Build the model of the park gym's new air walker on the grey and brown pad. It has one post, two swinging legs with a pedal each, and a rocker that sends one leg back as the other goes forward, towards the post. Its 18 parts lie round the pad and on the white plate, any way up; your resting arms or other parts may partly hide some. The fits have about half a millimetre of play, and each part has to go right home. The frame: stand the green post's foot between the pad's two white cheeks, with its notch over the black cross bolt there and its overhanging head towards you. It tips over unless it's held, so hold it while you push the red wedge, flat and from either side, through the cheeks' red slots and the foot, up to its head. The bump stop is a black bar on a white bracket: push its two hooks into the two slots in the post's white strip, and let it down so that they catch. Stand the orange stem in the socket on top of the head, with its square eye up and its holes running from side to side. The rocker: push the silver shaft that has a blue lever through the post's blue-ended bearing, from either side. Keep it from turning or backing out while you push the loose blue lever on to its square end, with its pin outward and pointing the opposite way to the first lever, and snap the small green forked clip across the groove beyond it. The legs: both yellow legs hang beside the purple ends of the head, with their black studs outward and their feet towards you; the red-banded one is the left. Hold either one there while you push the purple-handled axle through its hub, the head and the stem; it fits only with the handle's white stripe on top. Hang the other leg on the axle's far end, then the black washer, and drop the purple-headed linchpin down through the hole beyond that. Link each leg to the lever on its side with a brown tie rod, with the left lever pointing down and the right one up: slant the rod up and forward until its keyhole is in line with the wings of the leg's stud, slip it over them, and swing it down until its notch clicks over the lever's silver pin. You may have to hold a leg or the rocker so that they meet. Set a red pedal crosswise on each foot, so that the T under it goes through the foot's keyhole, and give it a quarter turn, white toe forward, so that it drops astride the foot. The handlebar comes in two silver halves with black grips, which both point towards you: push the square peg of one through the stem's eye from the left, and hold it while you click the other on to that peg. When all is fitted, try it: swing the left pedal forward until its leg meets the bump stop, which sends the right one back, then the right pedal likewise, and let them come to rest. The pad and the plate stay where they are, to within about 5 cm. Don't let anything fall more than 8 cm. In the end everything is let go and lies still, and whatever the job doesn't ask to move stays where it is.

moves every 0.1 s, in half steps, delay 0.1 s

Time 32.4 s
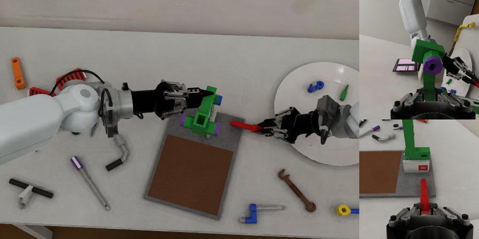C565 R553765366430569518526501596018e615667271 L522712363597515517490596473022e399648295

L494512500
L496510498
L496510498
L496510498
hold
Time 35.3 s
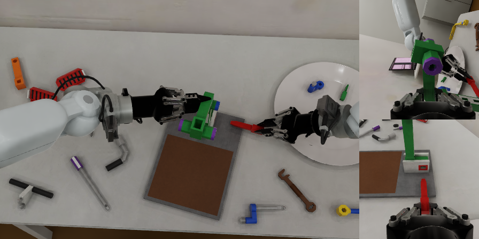C565 R553765366430569518526501596018e615667271 L521720363597516517489596473022e402650296

L502504498
L502504498
L502504498
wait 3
R486496505
R476494508
R469492510
R476496506
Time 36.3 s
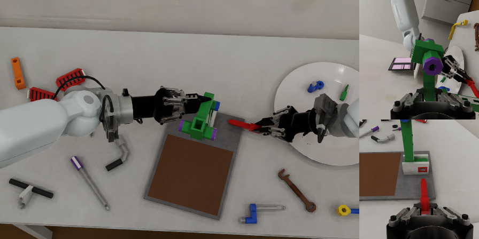C565 R551765366430569519527501596018e615667271 L521720363597516517489596473022e402650296

R482500505
R484504503
R482504505
R484504503
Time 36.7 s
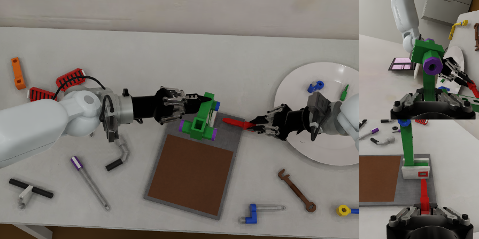C565 R547765367430569519527501596018e614668272 L521720363597516517489596473022e402650296

R484504503
R488504503
R492504501
R498504500
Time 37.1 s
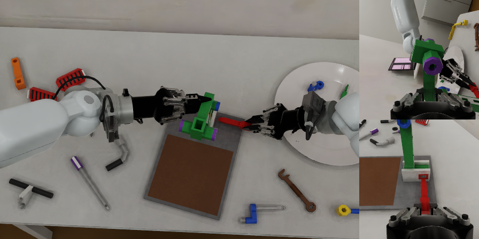C565 R545765368430569518526501596018e613668273 L521720363597516517489596473022e402650296

hold
hold
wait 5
R492500503
R486498505500500498490
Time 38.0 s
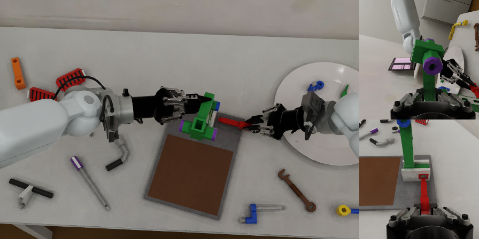C565 R545766368430569518527501596018e612668274 L521720363597516517489596473022e402650296

R482498505
R478496505
R478496505
R478496505
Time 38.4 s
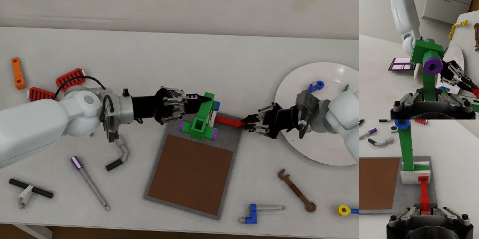C565 R542766369430569518527501596018e611669274 L521720363597516517489596473022e402650296

R486496505
R488496503
R488498503
R488498503
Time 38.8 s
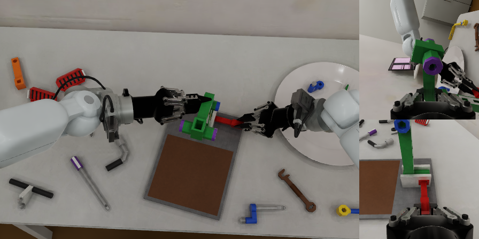C565 R540766369430569519527501596018e610669275 L521720363597516517489596473022e402650296

R484498503
R484498503
R486498503
R492498501
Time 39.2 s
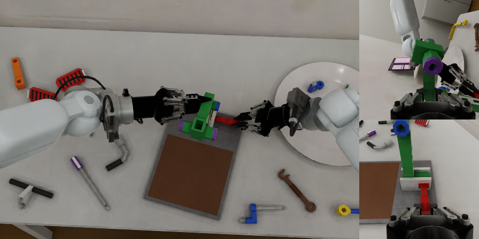C565 R537766370430569519527501596018e609669276 L521720363597516517489596473022e402650296

hold
hold
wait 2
R490500503 L500500502
R482500505 L500500504
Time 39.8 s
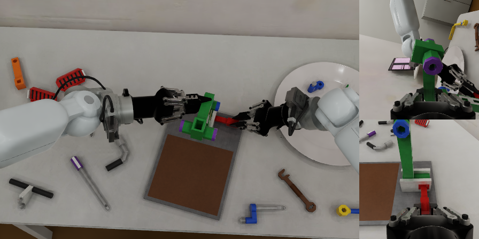C565 R536766370430569519527501596018e609669276 L521720363597516517489596473022e402650296

R476500506
R476500506
R478500505
R480500505
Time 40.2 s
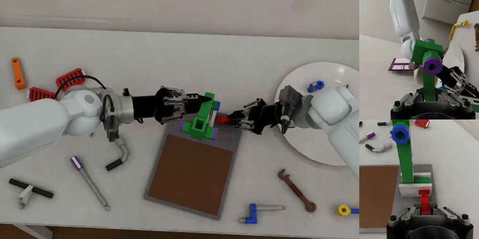C565 R533765371430569519527501596018e607669277 L522720363597516516489595472022e402650296

R482500503
R482500503
R480500503
R476500506
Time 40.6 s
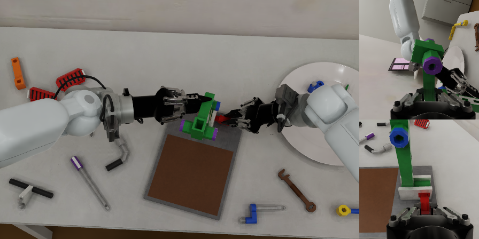C565 R531766372431570518527501596018e606670278 L522720363597516516489595472022e402650296

R474498506 Le504488506
R476498506 Le504488506
R482498503
R484498503
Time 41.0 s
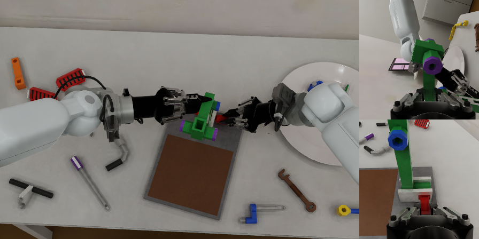C565 R530766372431570518527502596018e605670279 L522720363597516516489595472022e403649297

R486498503
R486498503
R486498503
R486498503
R486498503
R486498503
R486498503
R486498503
R486498503
R486498503
R484500503500498500490
R482500503
R482500503
R484500503
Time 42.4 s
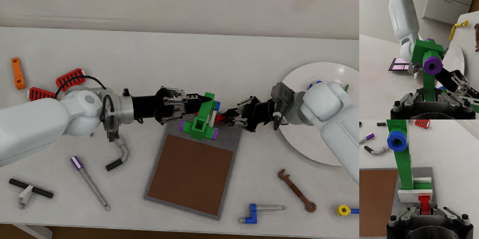C565 R529766373431570517526502596018e605670280 L522720363597516516489595472022e403649297

R486500501
R488500501
R488500501
R488500501
R488500501
R488500501
R488500501
R488500501
R488500501
R488500501
R488500501
R492500501 L498500502500498500523
R498500500 L498500502500498500523
R496500500500500500523 L500498502500500500520
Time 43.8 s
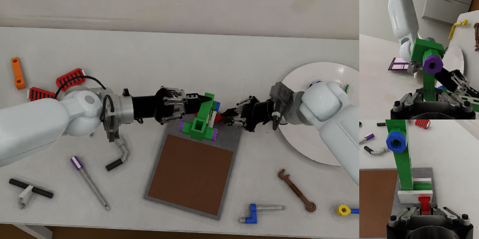C565 R529766373431570517526502597018e604670280 L521721363597517517488595472031e403649297

R496500500500500500523 L504488502502500498506
R496500500500500500520 L502488504
R500498500500500500506 L502492500
L502496500
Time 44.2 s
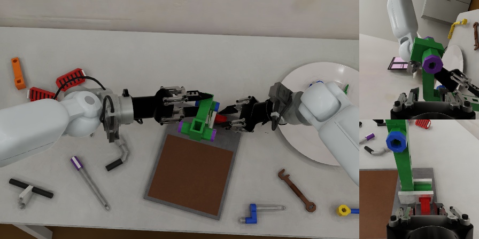C565 R528766372431570517526502597039e604670280 L521721363597517517489595473044e403649297

hold
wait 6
L482496497
L466494494
R512488497 L443494492
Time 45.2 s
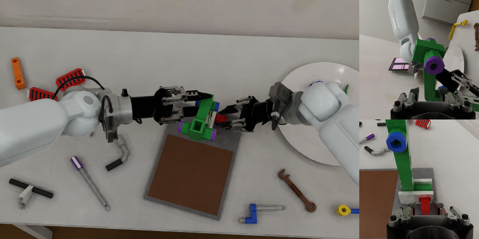C565 R528766373431570517526502597039e605669280 L519719363597516517489596473044e401649296

R522476495 L439496486500502504500
R534468492 L433510480503504514500
R536464492 L434520474507508522500
R530468492 L444520476507508520500e475462488
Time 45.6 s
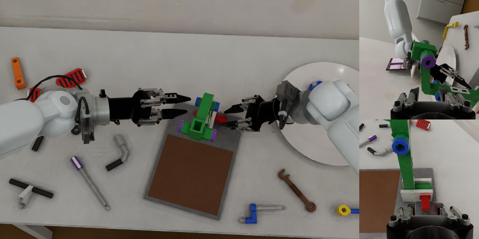C565 R532761371431570517526502597039e609667277 L507720360596522515482595476044e394644292

R529466478503508508500 L444518478507506520500e479460487
R525462460503512514500 L440522474507508522500
R535472452501514514500 L436524474507506522500
R537468449501514514500 L440522474507506522500
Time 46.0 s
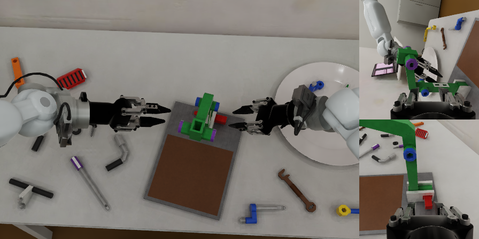C565 R537754366428565522531502595039e618664269 L495724355593535512467593483044e389637288

R534462446503516514500 L438522474508508524500
R534462444503516514500 L438520476507508522500
R534462442501516514500 L438520474507506522500
R534462442501518514500 L436522472507506522500e483464479
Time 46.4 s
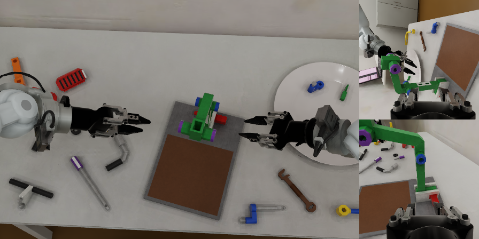C565 R542745357424557531541504591039e629661254 L483728350587549510452587490044e383632283

R534462444501518512500 L440520474509508521500e485464481
R534464442501516512500 L440522474510508523500
R532458444501516512500 L436522474508506524500
R532462444501518510500 L440520474507506522500
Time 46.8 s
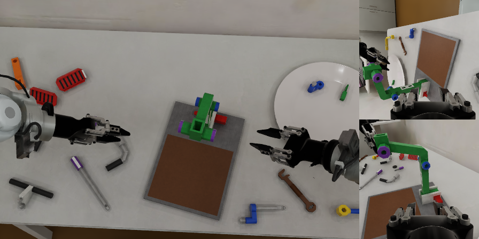C565 R547737347423549541551508586039e637655240 L470733345578562509438578499044e379627278

R530460444501518510500 L440520476507506522488
R530460440501518512500 L440520474507506522488e486476475
R530462442501518510500 L442518474507506522492e488474477
R528468442499516510500 L438520472508508524500
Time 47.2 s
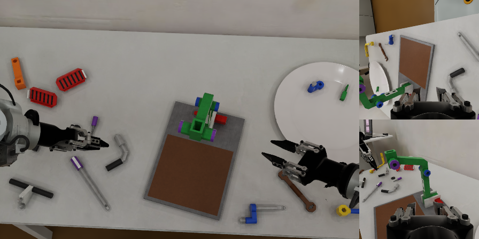C565 R553727337425542552561511578039e641645226 L458737340568573510426567507033e375623271

R526466444499516510500 L434522472510508523500
R525472452499516508500 L442520476507506522500
R517480461498512504500 L444520474507504522500
R514484469498508504500 L440520472510506523500
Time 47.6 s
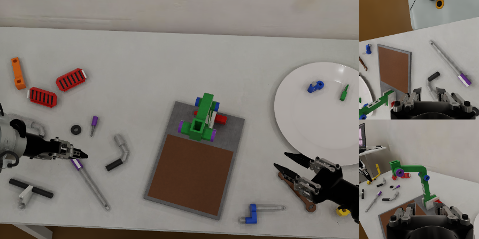C565 R557720329429536560568516571039e643635217 L445741335555583511417553515033e372621265

R511486477498506504500 L444518472507506520500e488486473
R507496486 L446516473507506520500e492484476
R502500494 L438518472508506526500
L444518472507504522500
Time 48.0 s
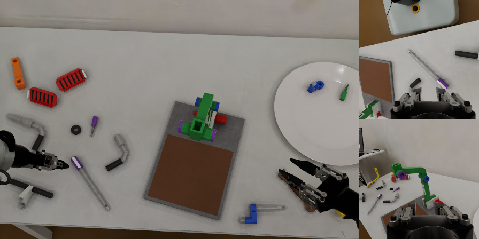C565 R559717325430536562570518569039e643630213 L433745331541590515410537522033e369619259

L448516471507506520500
L440518472508506524500
L446518473505504522500e492498472
L458514477505504518500e495494480
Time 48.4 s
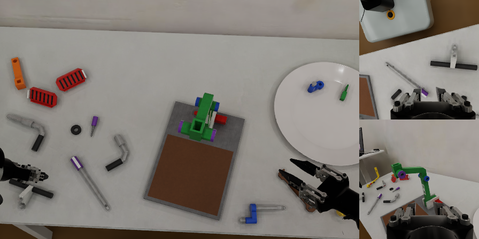C565 R559718325430536562570518569039e643630213 L421748326527595519406521528033e366621250

L461510481505504516500
L469510482503502512500
L473508484503502510500
L479506489503502508500
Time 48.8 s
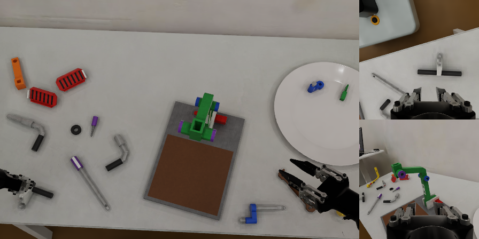C565 R559718325430536562570518569039e643630213 L414750322517596522405510531033e365621246

L489506491e505482510
L489504493500500504500e507478516
L485504491500502506500
L485506491500502506500
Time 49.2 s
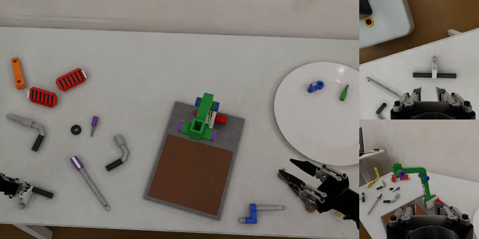C565 R559718325430536562570518569039e643630213 L411751321514596523405506532033e365619246

L486504493502500506500
L486504493502500506500
L491504493
L496502496
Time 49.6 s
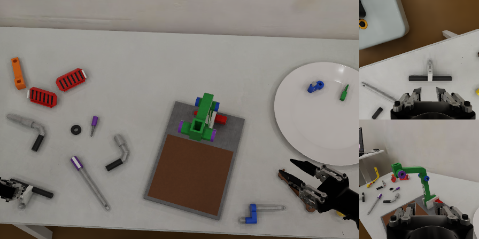C565 R559718325430536562570518569039e643630213 L408752320510596524405502533033e365620244

L498502498
L498502498
L498502498
L498502498
L498502498
L498502498
hold
L498518496
L496536496498500502500
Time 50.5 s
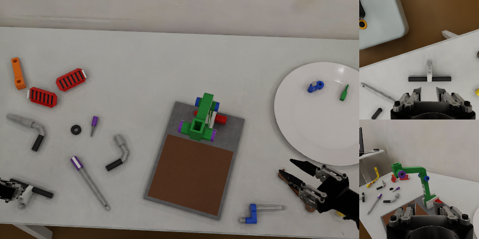C565 R559718325430536562570518569039e643630213 L408752320510596524405502532033e365620245

L494548496498500504495
L494548500498500504495
L494544496
L496534500
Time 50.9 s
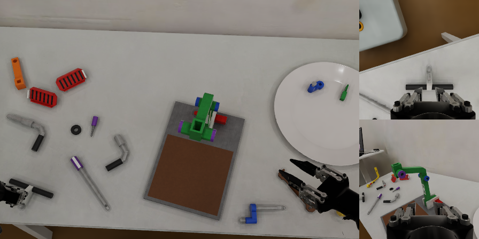C565 R559718325430536562570518569039e643630213 L407761319508597523405500532029e367620254

L498528502
L500522504
L500518506
L502510504
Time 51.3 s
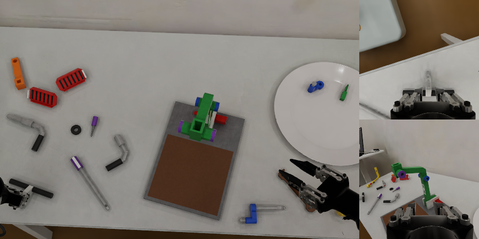C565 R559718325430536562570518569039e643630213 L407767319508597523405500532028e369622259

L502508504
L502510506
L502514506
L502514506
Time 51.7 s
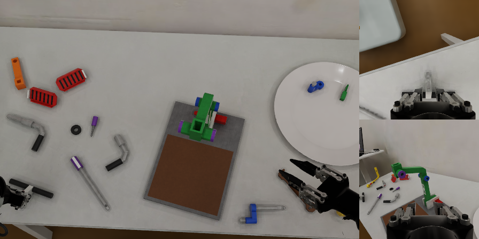C565 R559718325430536562570518569039e643630213 L407769320508597523405500532028e370622262

L502508504
L502502504
L502498504
L502498504
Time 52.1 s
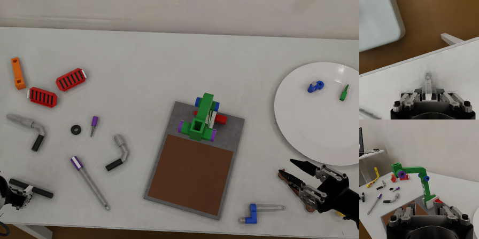C565 R559718325430536562570518569039e643630213 L407770320508597523405500532028e371623264

L502498504
L502498504
L502498504
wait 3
L502500502
L504500504
L502500502500500500472
L500502500500500500472
L498502498500500500483
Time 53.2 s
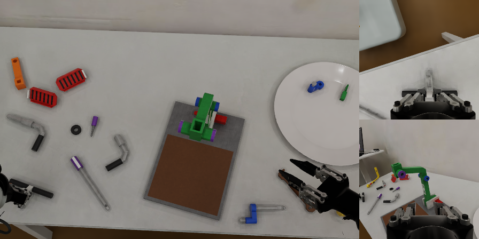C565 R559718325430536562570518569039e643630213 L408770321508597523405500532015e372623265

L498502498500500500489
L498502498500500500489
L498502496500500500489
L500492496
L500480496
L502460500
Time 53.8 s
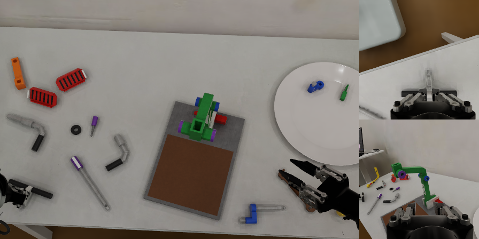C565 R559718325430536562570518569039e643630213 L407769321508597523405500532012e371622263

L504448504
L504454504
L506462504
L504480500
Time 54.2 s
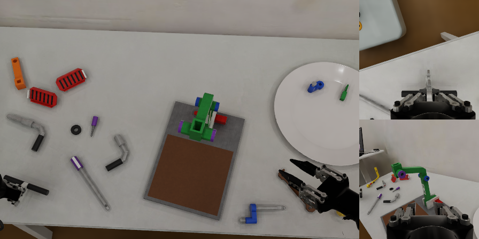C565 R559718325430536562570518569039e643630213 L407761321508597523405500532012e368620256

L504492502
hold
hold
R488504499506496498500 L524496498498500496490
R476510498510490493500 L546496499495502490490
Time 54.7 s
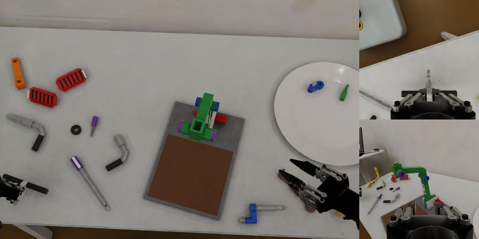C565 R559718325430535562570517569039e643631214 L408759321509597523405501532012e368620255

R464518496511486491500 L568494500493504486490
R462516499515484491500 L574494499493504484490
R462516499514484493500 L570492499493504484490
R462518499514484493500 L570494497493504484490
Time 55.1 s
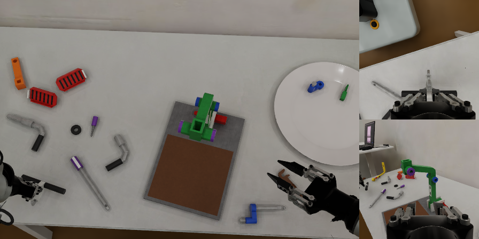C565 R552720324426534558564506577039e643635217 L421758320518597518406511533012e370619260

R460518501515484491500 L572494497493504484490
R458518499515484491500 L576492499491504485490
R474510500508490495500 L546494499495504490490
R474512500508490495500 L544494501495504490490
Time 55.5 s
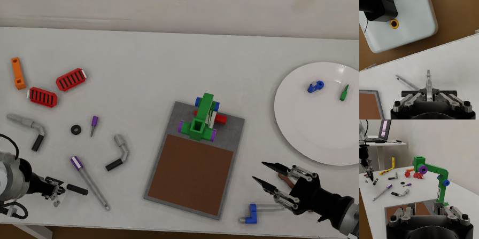C565 R544723323422533554555494583039e643640221 L434757320529595512409523535012e373618266

R468516498514486493500 L560496496493502486490
R458516499518484493500 L576492501493504484490
R474512500510490495500 L546496501495502490490
R474512500510490495500 L544496501495502490490
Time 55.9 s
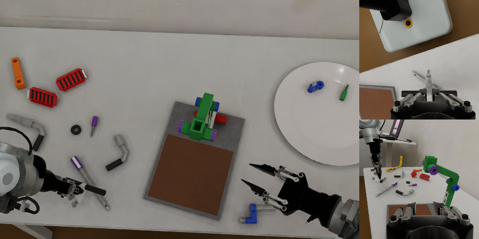C565 R538726323419532549547484587039e642645224 L446755319537592508412532536012e376619272

R468516498513486491500 L560494498493502486490
R458516499515482491500 L576492499493504484490
R474508502510490495500 L544496501495502490490
R472510502512490495495 L544502499495502490490
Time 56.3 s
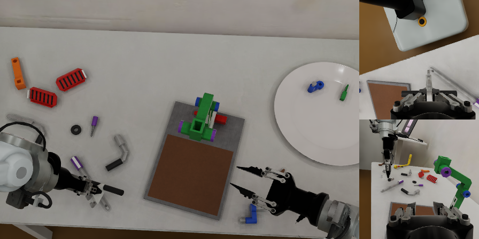C565 R532729322416532544537474589039e641649228 L457754319545589503416542535012e379620277

R462516499517484491495 L560504498493502486490
R458516499516482493500 L566504496493502486490
R452516501518480493492 L550504499495502490490
R446522498523478488493 L546504497495502490490
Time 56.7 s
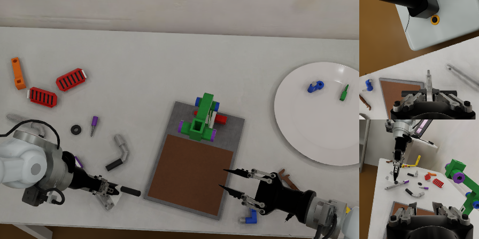C565 R525732321414533538525463589034e639654232 L468755318552585498420550534012e383622282

R436524496525476488495 L528502502498500494490
R436524496525474488500 L508502501
R436522498525474488500
R436522500525476488500
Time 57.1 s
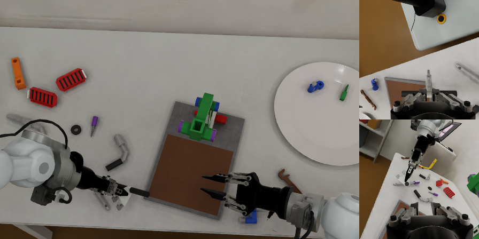C565 R514737319411535529506446584029e635661239 L472755318555583497422553534012e385624285

R436522500525476488500
R436522498525474488500
R438520498525476488500
R444518500523480490500
